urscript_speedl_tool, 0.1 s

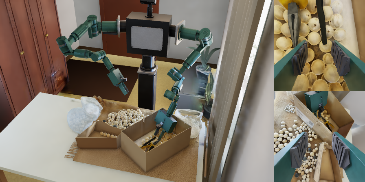R -75 1006 1459, 52 75 -41, -17 -37 -91, 40. L 145 1279 1325, -39 89 -25, -54 -1 84, 40. Camera 1335, 0 56 83, 100 0 0

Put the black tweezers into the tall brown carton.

speedl(in_tool([0.000, 0.000, 0.000, 0.00, 0.00, 0.00]), a=5) # right
rq_move(127) # right
speedl(in_tool([0.050, 0.000, -0.249, 0.01, 0.02, 0.01]), a=5) # left
rq_move(127) # left
